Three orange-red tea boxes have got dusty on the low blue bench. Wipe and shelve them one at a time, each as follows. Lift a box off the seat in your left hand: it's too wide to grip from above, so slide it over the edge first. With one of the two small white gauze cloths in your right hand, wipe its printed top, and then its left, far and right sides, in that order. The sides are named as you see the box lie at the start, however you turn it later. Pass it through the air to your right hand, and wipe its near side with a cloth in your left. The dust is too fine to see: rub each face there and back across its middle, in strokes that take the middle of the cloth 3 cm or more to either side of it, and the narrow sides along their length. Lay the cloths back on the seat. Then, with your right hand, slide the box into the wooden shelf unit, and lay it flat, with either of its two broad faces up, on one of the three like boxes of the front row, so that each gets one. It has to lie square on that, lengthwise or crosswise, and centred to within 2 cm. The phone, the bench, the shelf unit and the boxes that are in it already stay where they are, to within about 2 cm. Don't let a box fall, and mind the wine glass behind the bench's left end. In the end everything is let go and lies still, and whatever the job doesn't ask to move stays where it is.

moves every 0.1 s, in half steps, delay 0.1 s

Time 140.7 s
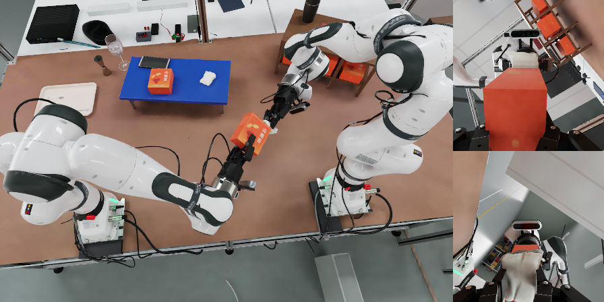C564 R532706377451506413548418468037e611614372 L514700367544492590452582531050e398621316

R489494493 L498498504
R491494493 L498498504
R491494493 L498498504
R482486496 L498498504
R474480502 L498498504
R453462512 L498498502
R432446522 L500496502
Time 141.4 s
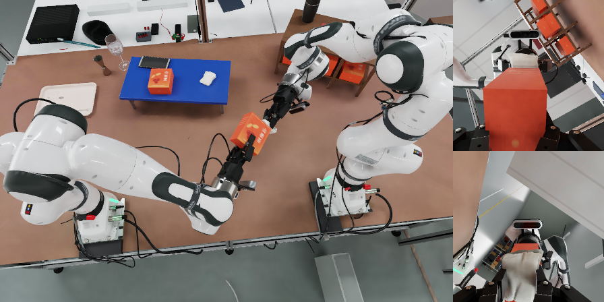C564 R531705378451506413548419467037e610613371 L514700367544493590452582530050e398621316

R415432530 L500496502
R406422536496494500490 L500496502
R409424534496494500490 L500496502
R415430532494496499490 L500496502
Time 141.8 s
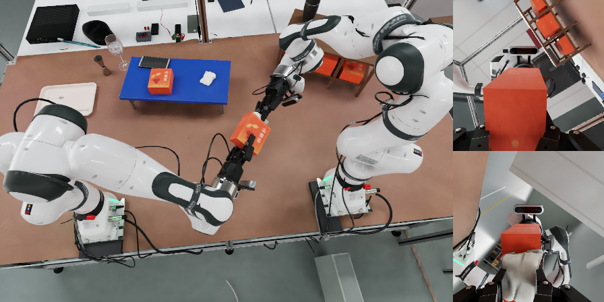C564 R521698382451508413548420465037e609613371 L513700367543493590451582530050e398621316

R434448524490496501490 L500496502
R450462517488498501490 L500496502
R465476513486498501490 L500496502
R473482510486498501490 L500496502
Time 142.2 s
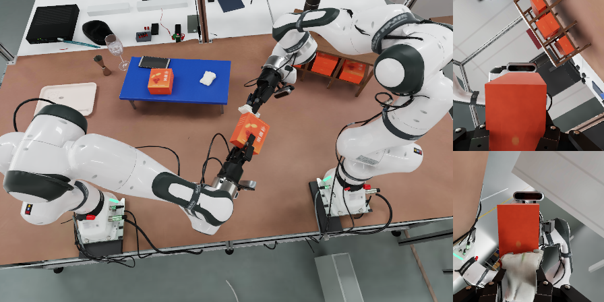C564 R514692385452511413548420464037e608613371 L513700367543493590451582530050e398621316

R477486510486498501490 L500496502
R479488508488500501490 L500496502
R479488508488500501490 L500496502
R481488508490500501490 L500496502
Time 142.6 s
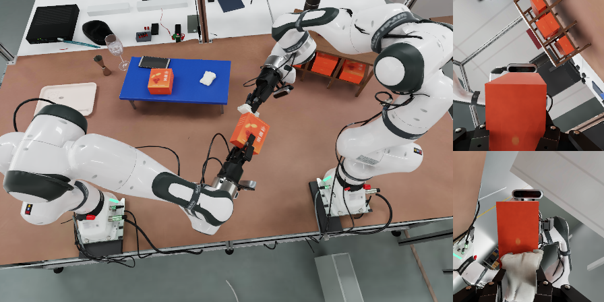C564 R514691385452509413549420465037e609614372 L513700367543493590451582530050e398621316

R481488508490498501490 L500496502
R481490508490498501490 L500496502
R490496503492496499490 L500496502
R498504498492492497490 L500496502
R521522486497486494490 L502496502
R543540474499482492490 L500496502
R567558466499482492490 L500494502
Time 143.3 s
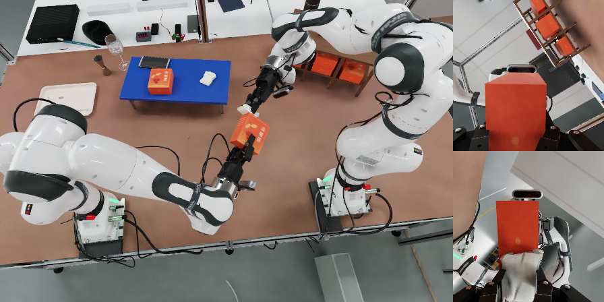C564 R514692384453510412548420465037e609614372 L514700367544494590451582530050e398621316

R586568462499484494490 L497488506
R600576459496488498490 L495484510506498499490
R608578458496490498490 L493482513506496497490
R598568461496492498490 L493482515506496497490
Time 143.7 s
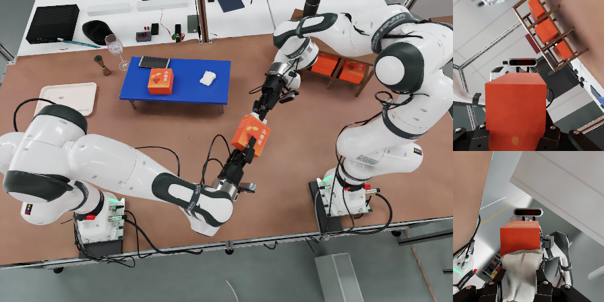C564 R523700380457512411548419466037e609614372 L514702365545495589451582529050e398621315

R583554468498494498490 L493482515506496497490
R558536477498494498490 L493482515506496497490
R542524484500492496490 L495482514506496499490
R531516487502492496490 L495482512506498499490
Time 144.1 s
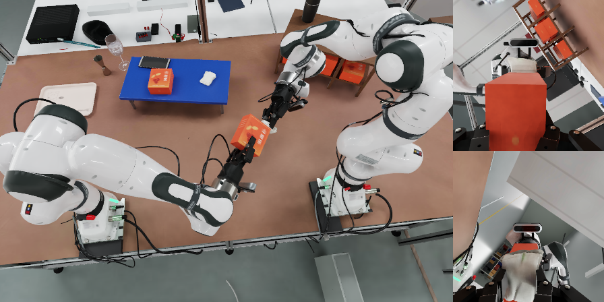C564 R531706377456509411549419467037e611614373 L514701366545495589451582529050e398621316

R527514488502492496490 L495484512506498499490
R527514488502492496490 L495484510506498499490
R527514486502492496490 L495486508
R527514486502492496490 L497486508
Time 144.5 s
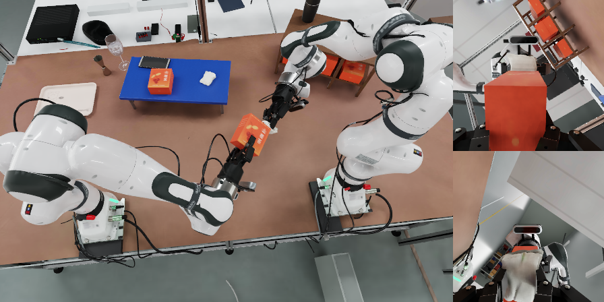C564 R532707377456510411549419467037e611614372 L514701366544494590451582529050e398621316

R527512486502492496490 L497486508
R527512486500492496490 L497486506
R525512486500492496490 L497488506
R525512486500492496490 L497488506
R525512486500492496490 L497488506
R530512497500492496490 L497488506
R535510507500492496490 L497488506
R540506528502490496490 L495490508502500496490
R542502548504490498490 L495494506
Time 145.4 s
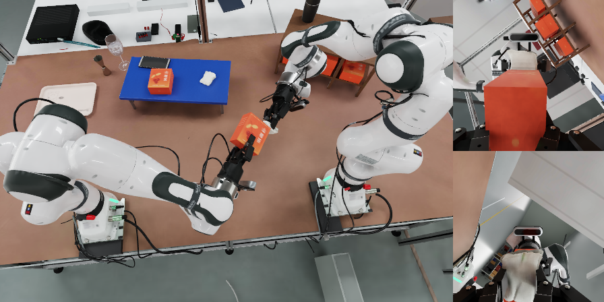C564 R533707378456511411548419467037e611614372 L513700367543493590451582530050e398621316

R520494566518488502490 L481508514490500483490
R496486582530488507490 L468522517479502468490
R465476593547484510490 L447538525466502451490
R445474599561480512490 L429552532457500442490
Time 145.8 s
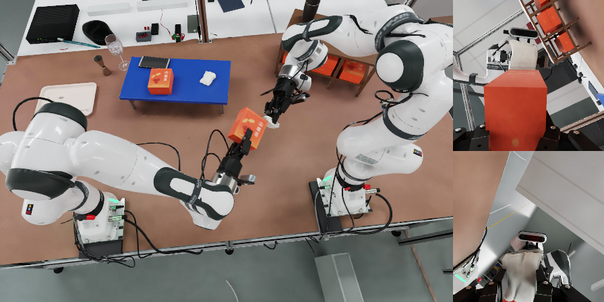C564 R533706385459519411550423460037e610614372 L511700373540492591460588525050e398621317

R425472590573478513490 L416558536450500435490
R416468579579478511490 L408560538446500433490
R414468564581480512490 L406558540442500430490
R417468555583480512490 L404556537442502430490
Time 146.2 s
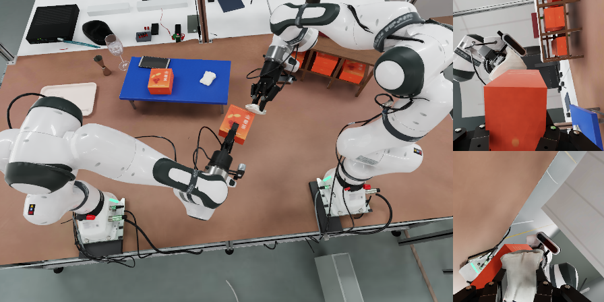C564 R520701396463545419560445442037e607613367 L500708383536499593493600504050e395620320

R416478544583482512490 L406554536442502430490
R414484538581482512490 L409550534444502431490
R407502528581484512490 L412548534446504431490
R400514521579484513490 L414548534448504429490
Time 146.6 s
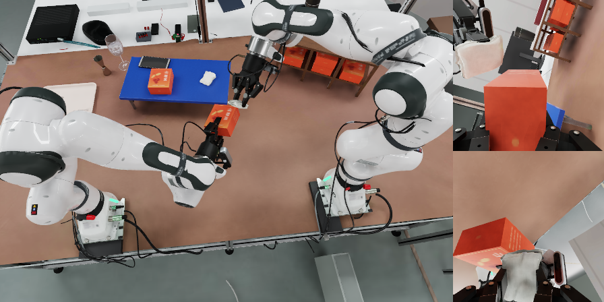C564 R503697398465571439570477432037e601611353 L487716393534511593530593478050e388616324

R394530520579484513490 L413550532448504429490
R392542522579486513490 L413550532446504429490
R393550530575486513490 L415550528448504431490
R392552536571486513490e499500556 L417546526448502433490
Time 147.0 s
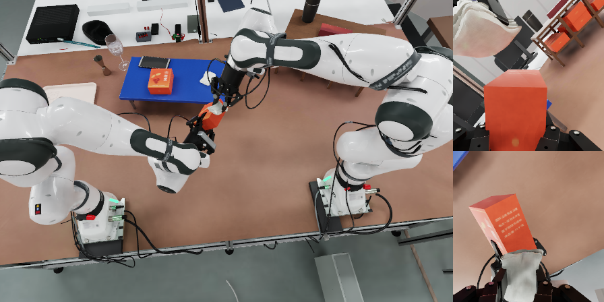C564 R483702397462587470576510435037e598612342 L474724404539519590562567459050e381614328

R414536538555488511490e506498589 L437534512459504448490
R424518535533492513490 L454524498467504461490
R447502531511496513490 L478512482480506478490
R461494529497498514490 L493506469487508489490
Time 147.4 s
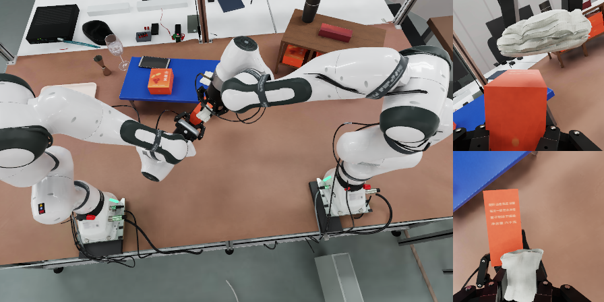C564 R473710398462592499580532449037e597612343 L464729412542524587578540451050e377612331

R470496525491500511490 L501502466490508495490
R472498522491502509490 L503502466492510497490
R470502519493502507490 L503500466494508497490
R467504513493504507490 L503500468494508497490
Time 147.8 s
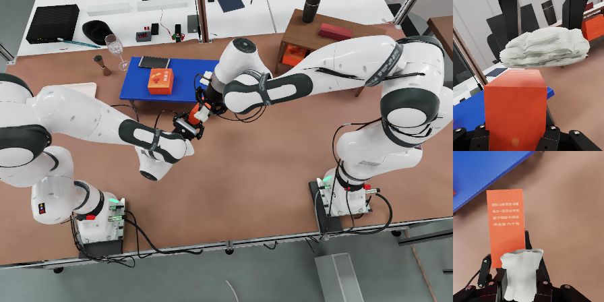C564 R471712399460592498580534450037e598612352 L463729411543525587579536450050e376612331

R465510513491504507490 L501500472496508498490
R465516513491504507490 L502498476496506498490
R466520517491504507490 L501498484
R466520519491504507490 L503498492
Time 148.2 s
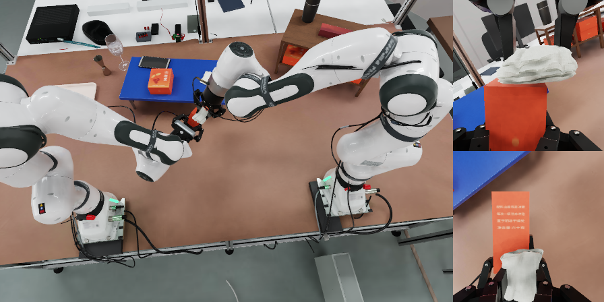C564 R468714398460592499580534451037e598613359 L463730408546527585578534447050e374612330

R470514519491504507490 L504500498
R474506522491504507490 L504502500
R478500522493504505490 L508498503
R482498524493504505490 L510496505
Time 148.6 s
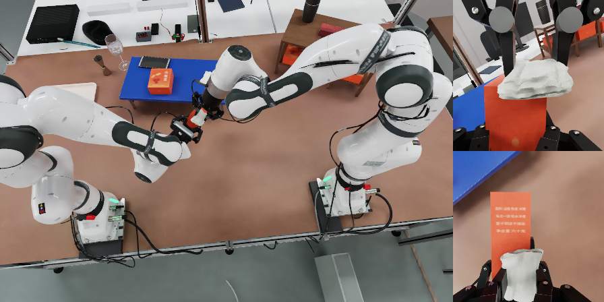C564 R467717398459591497580534451037e598614364 L462730407546528584577534446050e373611330

R482498524493506505490 L510496505
R482498524493506505490 L510496505
R482498520494504503490 L510496505
R485502513494502503490 L508496503
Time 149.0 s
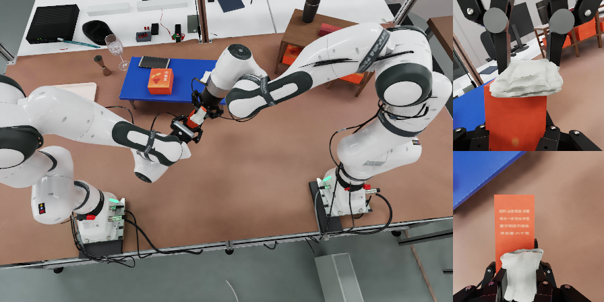C564 R466716400458591498579535449037e598614365 L462730407546527584577534446050e373611330

R489504505494500501490 L508498503
R496506500 L508498503
R498506496 L510498499
R501504494 L512496497
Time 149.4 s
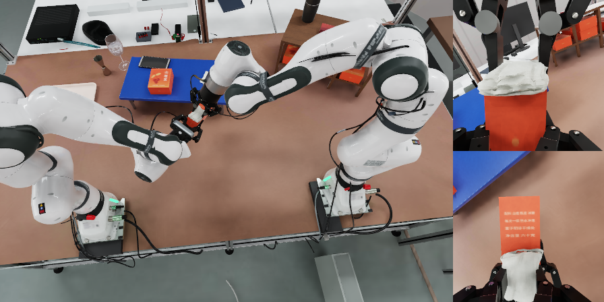C564 R464716401457590497578535448037e598615369 L462730408546528585578533447050e373611330

R501504494 L512496497
R501504492 L512496497
R506506503 L512496497
R511510513 L512496497
R527518539 L512496497
R540528562 L512496497
R559538584 L510496497
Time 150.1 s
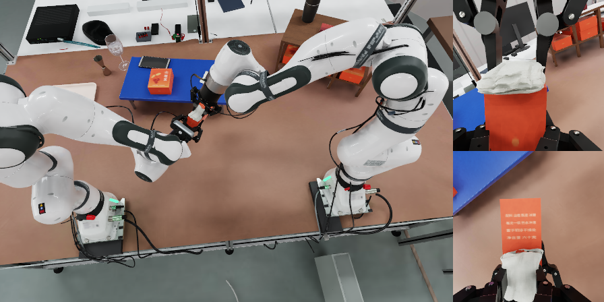C564 R465716403457590497578535448037e598615370 L462730408546527585578533447050e373611330

R570546595 L508496497
R571548583 L502498498
R564548564
R549540535 L494498503
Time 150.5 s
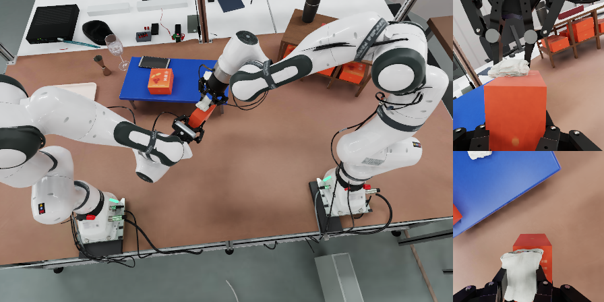C564 R472719418457590497577535447037e600616375 L464730407547527584577533446050e374612330

R537530511 L491498507
R526522496 L491498507
R523520490 L491498507
R523518490 L491498507
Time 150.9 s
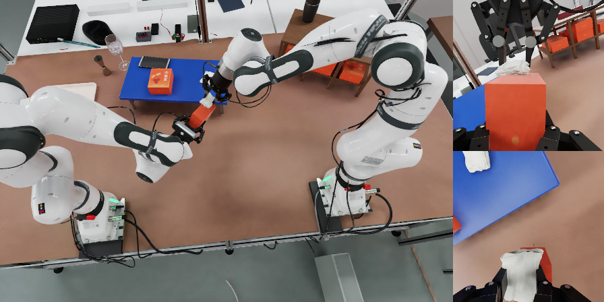C564 R474721422456590496577535447037e602617378 L464729407547527584577534446050e374612330

R523518490 L491498507
R523518490 L491498507
R523518490 L491500505
R523518488 L491500505
R523520488 L491500505
R523520488 L492500503
R525520486 L494500503
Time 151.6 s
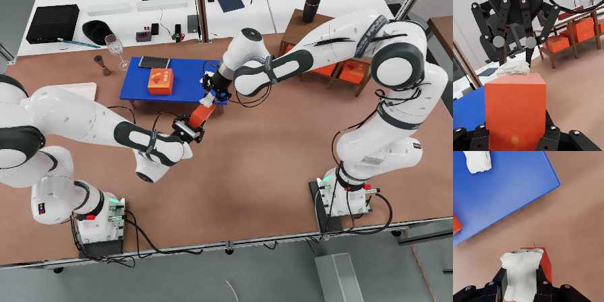C564 R474721423456590497577536447037e602617378 L464729407547527584577534446050e374612330

R523518486 L494500503
R523518488 L494500503
R521516486 L496500502
R519514486
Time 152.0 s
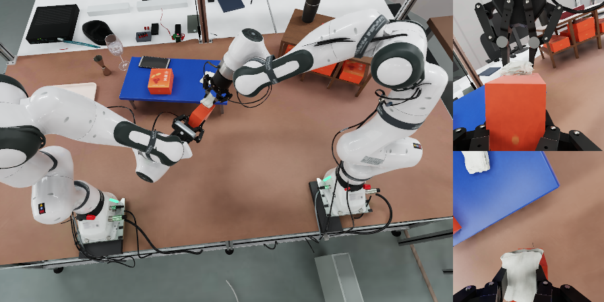C564 R475722423456590496577536447037e602617378 L464729408547527584577534447050e374612330

R517512486
R515510487
R515508489
R513506489
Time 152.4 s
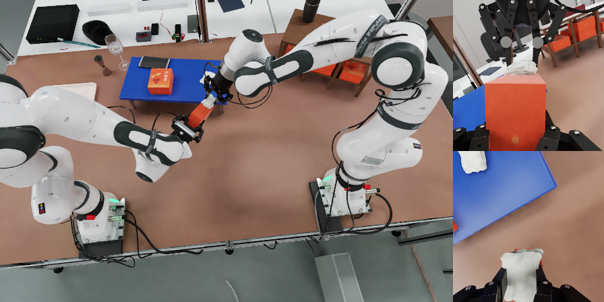C564 R475723422456590496577535447037e602617378 L463730408546527584577534447050e374612330

R513506489
R512506479500498500490
R511506467498498500490
R502502438494496501490
R494496411492494501490
R480486392494494501490 L502496500
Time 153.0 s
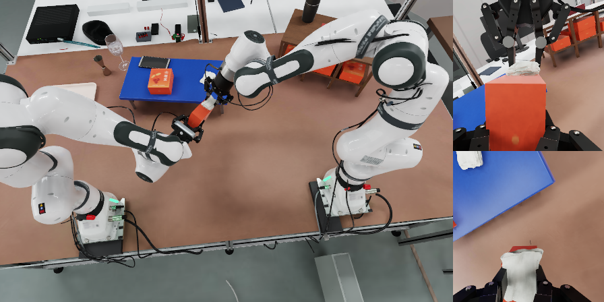C564 R475723419455589493577535447037e602617378 L463730408546527584577534447050e374612330

R471478383 L504494500
R465474382 L506492501
R460470386 L508490503
R463472398 L508490503
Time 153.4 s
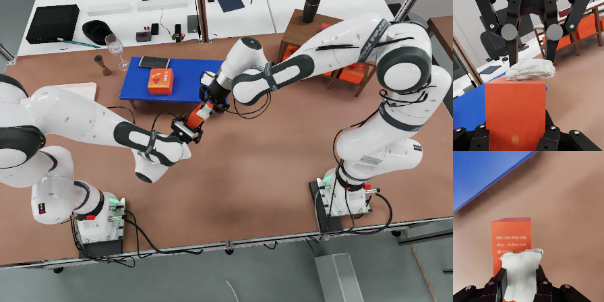C564 R470720405453588489578535449037e602616374 L462731407546528584577535447050e374612330

R466476407 L508490503
R479472428 L510488503
R487468443 L510488503
R500456474500502496490 L510488503
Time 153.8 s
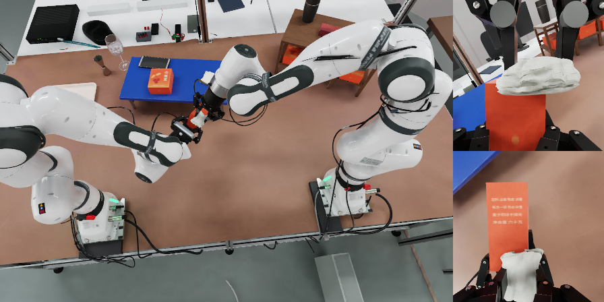C564 R466716395454588490578535448037e600614366 L462731407546527584577535447050e374611330

R514446505503502492490 L510492501
R513446537507500487490 L508500497
R504464565514500483490 L503512494
R495480554513502485490e504510561 L497522492
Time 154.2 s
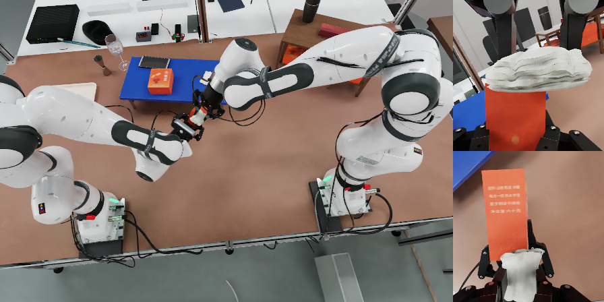C564 R467710395454588488578533448037e599612358 L464726409547524585578533448050e372611330

R488494589512502479490e499528622 L495526491497500506490
R474506632515502471490e485552687 L501518492
R459504679515502465490e468578734 L509510493496498504490
R447508724518502459490e451604771 L521498494496496502490
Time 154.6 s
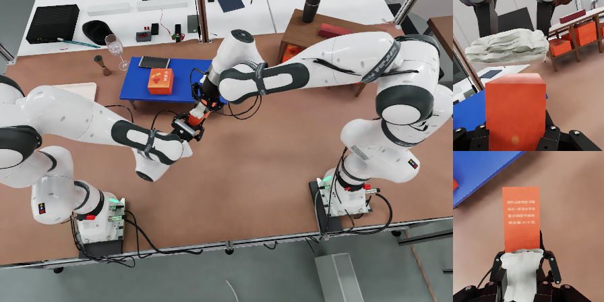C564 R467708401458590492580532449037e595613353 L464727408547525585578534447050e372611330

R438516759518504455490e428634797 L531486495496494500490
R433560773516508453490e416660818 L541476496496492498490
R430604777514510453490e407688831 L545472496496492496490
R429654763510510457490e409712833 L547470494494492495490
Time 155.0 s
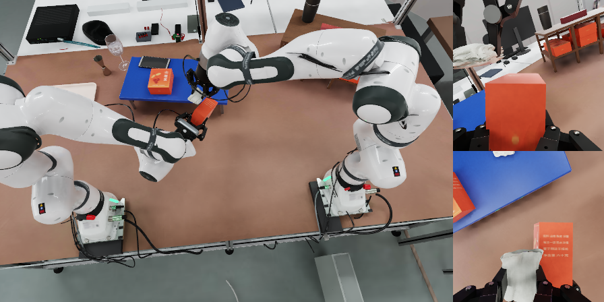C564 R464706420469595500584527453037e584618358 L468724407545526585579533448050e372611329

R430688733507510463490e422732820 L545470494494492497490
R433686677507508472490e453724787 L545470494494492497490
R435658620506502478490e487706744 L545470494496494498490
R444600563505498486490e527656705 L545470494496494496490
